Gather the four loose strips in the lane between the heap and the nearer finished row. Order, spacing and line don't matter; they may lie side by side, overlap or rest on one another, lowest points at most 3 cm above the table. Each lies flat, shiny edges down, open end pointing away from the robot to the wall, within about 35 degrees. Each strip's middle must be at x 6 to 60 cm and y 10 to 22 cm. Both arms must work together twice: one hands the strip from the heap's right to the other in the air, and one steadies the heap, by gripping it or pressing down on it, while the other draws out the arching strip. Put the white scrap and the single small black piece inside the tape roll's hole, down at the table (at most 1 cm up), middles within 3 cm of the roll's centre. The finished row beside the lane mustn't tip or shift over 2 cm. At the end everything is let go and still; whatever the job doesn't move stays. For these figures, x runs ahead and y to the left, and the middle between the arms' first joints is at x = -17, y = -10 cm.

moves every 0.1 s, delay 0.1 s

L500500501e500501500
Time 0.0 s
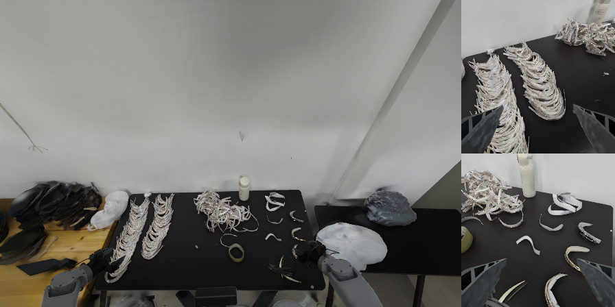C545 R579774362465559573591502542079e603694250 L355773353534558574590501457079e371712243

L501500504501498499500e500502500
L502501509503496498500e501505500
L503502513504494496500e502508501
L504502517505493495500e502511502
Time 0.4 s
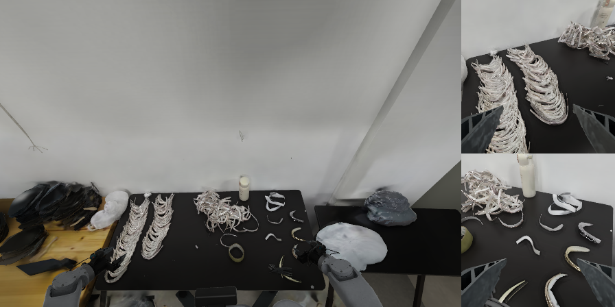C545 R579774362465559573591502542079e603694250 L355774357532554578593500462079e371714243

L506503521505491494500e502513503
L508504525506490492500e503516505
L511505528506489491500e503518507
L513505531506488490500e504520508
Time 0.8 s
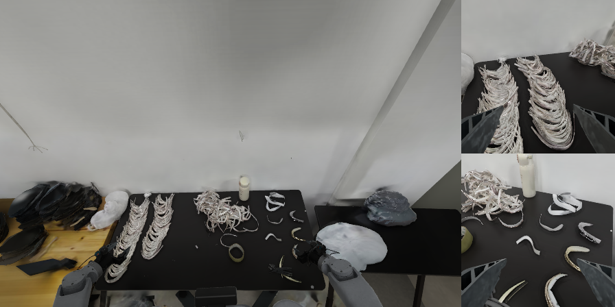C545 R579774362465559573591502542079e603694250 L357775366524545586597493476079e372719245

L518506533505488489500e505521511
L521507535504488488500e505522514
L526508536503488487500e505522517
L532509538502489486500e506522520
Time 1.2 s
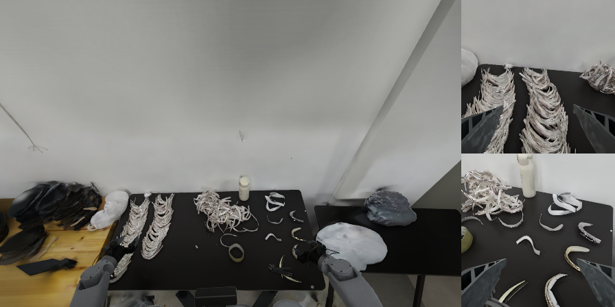C545 R579774362465559573591502542079e603694250 L363778378515538591598480492079e374727249

L539510539500490486500e506522524
L545509539498491486500e507521527
L552508538497493487500e507519530
L559508536495495488500e507516533
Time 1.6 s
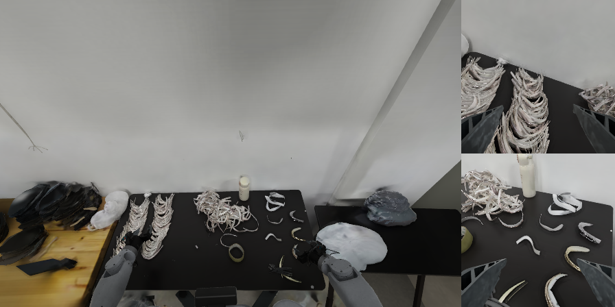C545 R579774362465559573591502542079e603694250 L380784394507538592591459510079e377735260

L565507532493497488500e507513536
L569504528492499490500e507509538
L571503523490501493500e507506539
L572501517489503496500e508502540
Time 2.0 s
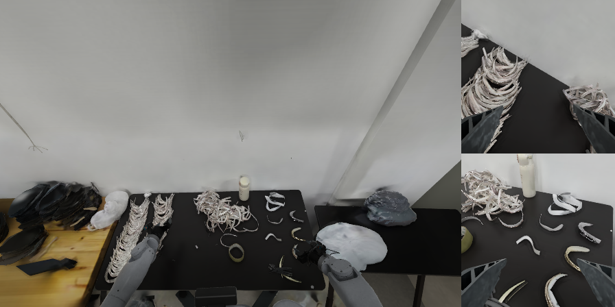C545 R579774362465559573591502542079e603694250 L402788404508547588584450519079e379739272

L571500511489504498500e508498541
L567499505488505501500e508494540
L560498499488506504500e508491539
L553496494489507506500e507488537
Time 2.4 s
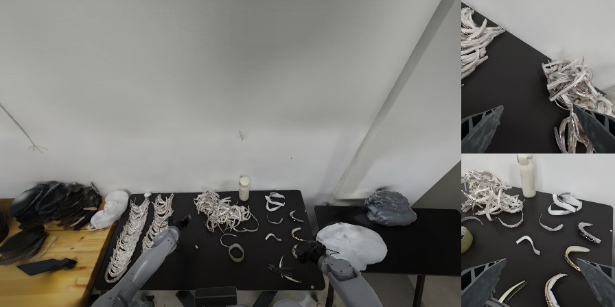C545 R579774362465559573591502542079e603694250 L428790406512563577585453525079e382738288

L545498489489506508500e507485534
L535498486490506510500e507483532
L527496485491506512500e506481529
L517496484491505513500e506480526
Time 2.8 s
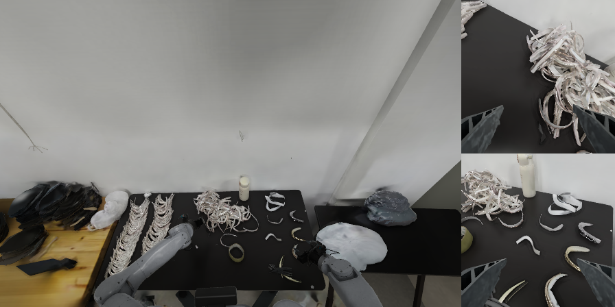C545 R579774362465559573591502542079e603694250 L445790400507577563592471525079e385732302

L511496485492505513500e506481523
L504496487494504513500e505482519
L501495488495503512500e504483516
L499495489496503510500e503484513
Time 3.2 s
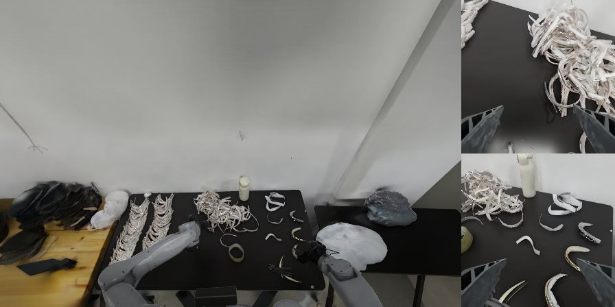C545 R579774362465559573591502542079e603694250 L447789394497583555596488523079e387726309

L497496492497502508500e502487510
L496497494498501507500e502491507
L498498497499501504500e502495504
Le500498502
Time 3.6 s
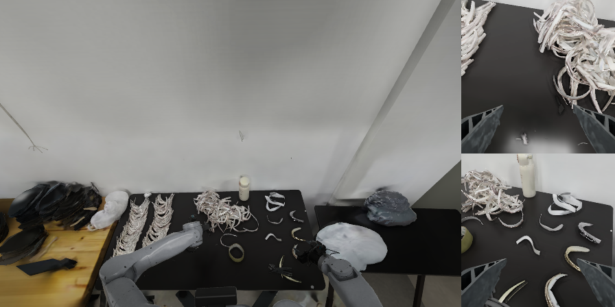C545 R579774362465559573591502542079e603694250 L445788391489585552598500521079e388721313

hold
hold
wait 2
L505506504498493499488
L509512509496485498488
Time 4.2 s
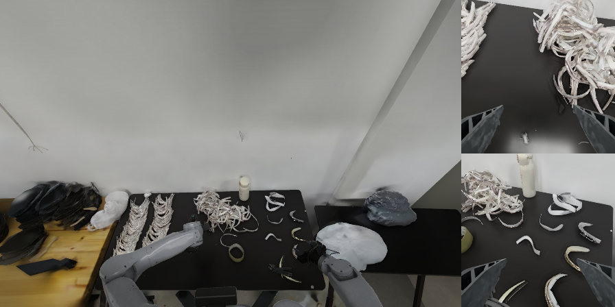C545 R579774362465559573591502542079e603694250 L445788391488585551597500523077e390721314

L514514512495482497482
L514515512495482496488
L513515512496481497482e531501521
L512516511496481497488e532498521
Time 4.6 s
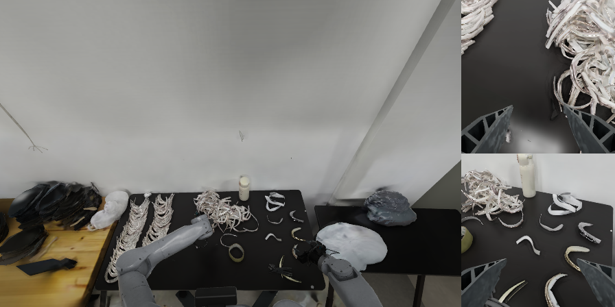C545 R579774362465559573591502542079e603694250 L450794395480589541588498547055e400725321

L512513513496482498482
L512513513495482498488
L513514512495481497482
L513515511496481497488
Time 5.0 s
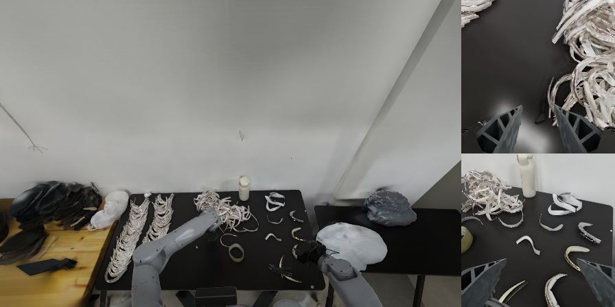C545 R579774362465559573591502542079e603694250 L455800400474592528571499570031e416725329

L510513508496485498488e533494511
L509510505497489498493e526492509
L501502507500494500500
L501500503
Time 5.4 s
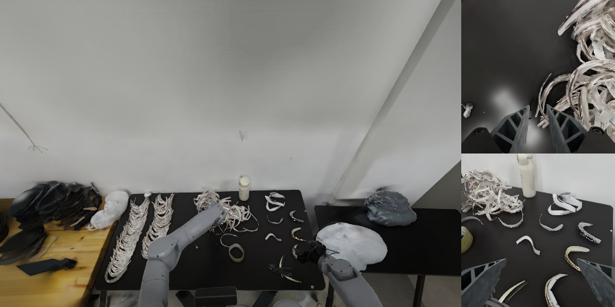C545 R579774362465559573591502542079e603694250 L458804403472594520559500581019e425724332

hold
hold
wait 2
L499510501
L498521501
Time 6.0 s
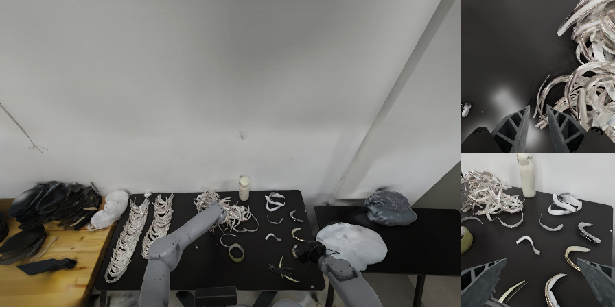C545 R579774362465559573591502542079e603694250 L458805404473594520558499581019e427725332

L497527499
L497526499
L498517499
L498510498
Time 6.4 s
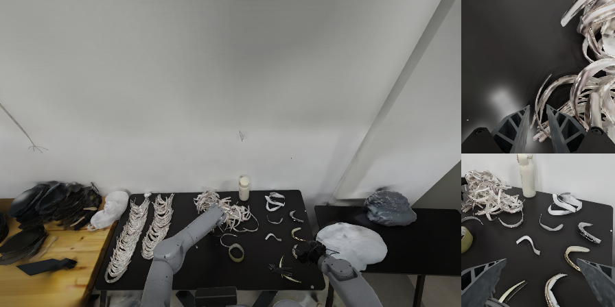C545 R579774362465559573591502542079e603694250 L457813404473594520558500581019e430727331

L500504499500499501481
L500502499500499501481e502496502
L500501499500500500493e500496502
L498500501
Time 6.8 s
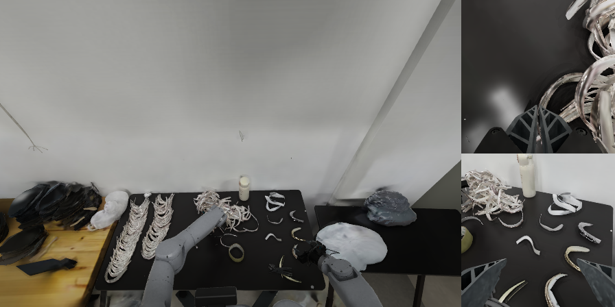C545 R579774362465559573591502542079e603694250 L457815404472594519557500582002e432727331

hold
hold
L502498489
L505495478
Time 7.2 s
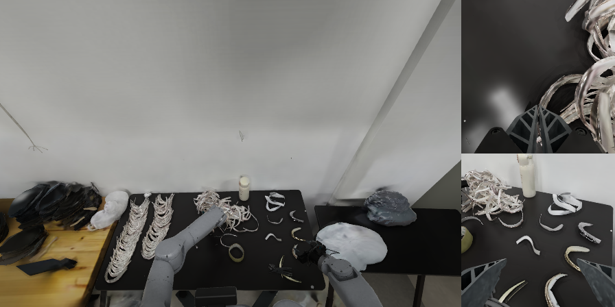C545 R579774362465559573591502542079e603694250 L458814403472594520557500582001e429727331

L506494471
L506493470
L500489472
L494484476e475482500
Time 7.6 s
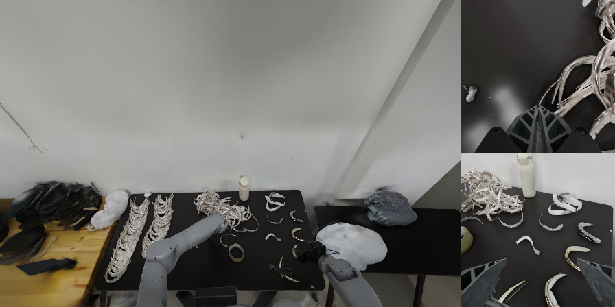C545 R579774362465559573591502542079e603694250 L460811393472594520557500582001e421726330

L483475482e470473501
L475466488
L482478494
L493492499
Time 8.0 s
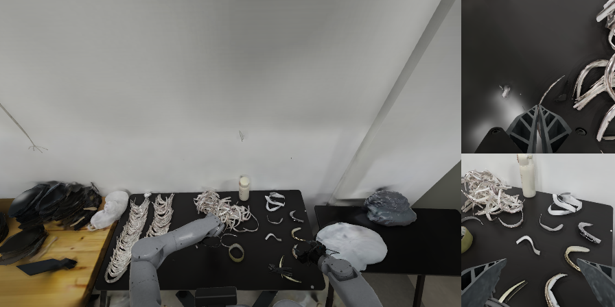C545 R579774362465559573591502542079e603694250 L453801386472594520558500582001e410719329

hold
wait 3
L480501513499504504499
L459503527499507507499
L445504535501507509499
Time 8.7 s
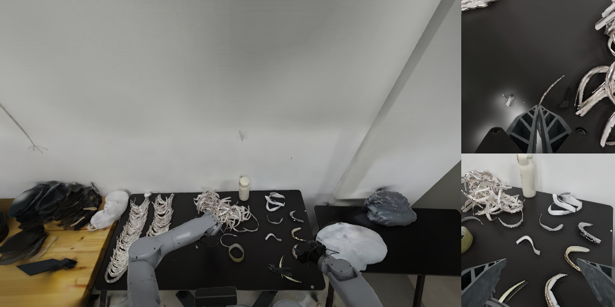C545 R579774362465559573591502542079e603694250 L448801389470593520561503579001e409717329

L445504534500507509499e498488503
L447504533500507509499e502489504
L446501536501507510499
L447503534500508510499
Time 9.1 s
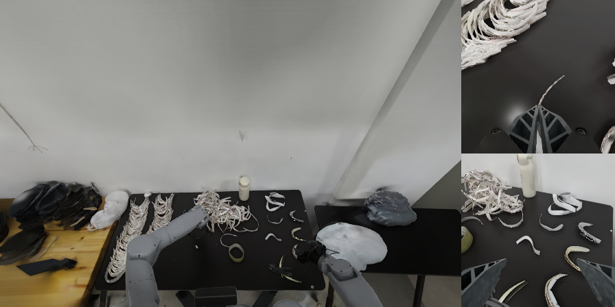C545 R579774362465559573591502542079e603694250 L425803405461588525570511570001e409714330

L448503534500508509499
L456508528500506508499
L465514520500504507499
L482526509499502504499
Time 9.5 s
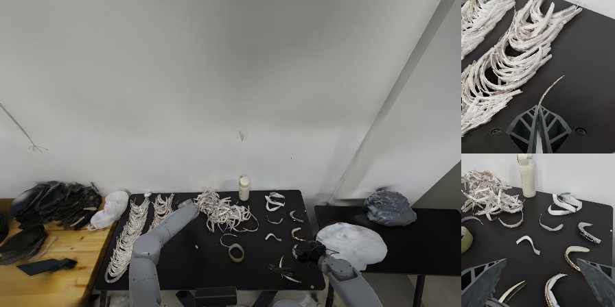C545 R579774362465559573591502542079e603694250 L409805416454584529575518564001e412716331

L492532502
L500528498
L500519498
L500510499500501500517
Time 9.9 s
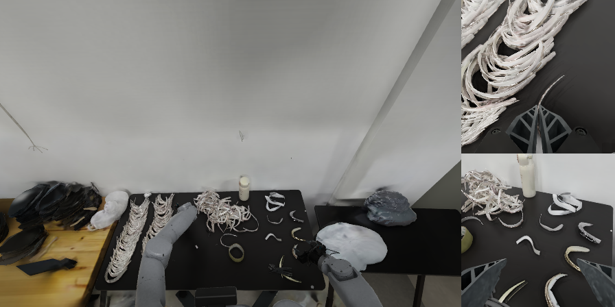C545 R579774362465559573591502542079e603694250 L405815417453583529575520563001e420722331

L500506499500501500517
L499503499500500500513
L499502499
hold
